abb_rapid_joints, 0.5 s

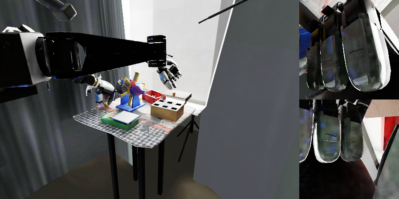R joints -3 -99 103 -54 -53 -36, 604 -135 135, -8 13 -99, -100 -2 8, 35, tips 52 103 66, 58 46 74, 21 78 1, 33 77 -15, 45 76 -30. L joints 39 -53 50 -74 -30 128, 407 196 13, -5 -39 -92, 99 -13 0, 15, tips 29 -100 67, 31 -62 74, 12 -85 1, 27 -83 -11, 43 -81 -24. Camera -200 -564 416, 75 55 -37, 59 -81 0
T_ROB_R: MoveAbsJ [-2.6,-99.2,103.1,-54.1,-52.5,-35.8], vmax, fine, tool0;
T_ROB_R: g_MoveTo 34.7;
T_ROB_R: Set_thumb [52.0,103.3,66.5];
T_ROB_R: Set_index [58.2,45.6,73.8];
T_ROB_R: Set_middle [21.4,78.4,1.3];
T_ROB_R: Set_ring [33.2,76.6,-14.6];
T_ROB_R: Set_little [45.5,76.0,-30.3];
T_ROB_L: MoveAbsJ [38.7,-53.4,49.9,-73.5,-29.6,127.9], vmax, fine, tool0;
T_ROB_L: g_MoveTo 15.0;
T_ROB_L: Set_thumb [28.5,-100.4,67.5];
T_ROB_L: Set_index [30.7,-62.1,73.6];
T_ROB_L: Set_middle [11.7,-84.8,1.2];
T_ROB_L: Set_ring [27.5,-83.1,-11.3];
T_ROB_L: Set_little [43.4,-81.3,-23.7];

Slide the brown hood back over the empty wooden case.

T_ROB_R: MoveAbsJ [-11.0,-100.2,102.5,-67.3,-47.3,-29.3], vmax, fine, tool0;
T_ROB_R: g_MoveTo 31.2;
T_ROB_R: Set_thumb [52.0,103.4,66.5];
T_ROB_R: Set_index [58.2,46.3,73.6];
T_ROB_R: Set_ring [33.1,76.6,-14.6];
T_ROB_L: MoveAbsJ [32.3,-47.7,48.5,-77.1,-22.8,131.9], vmax, fine, tool0;
T_ROB_L: g_MoveTo 0.0;
T_ROB_L: Set_little [43.3,-81.2,-23.8];
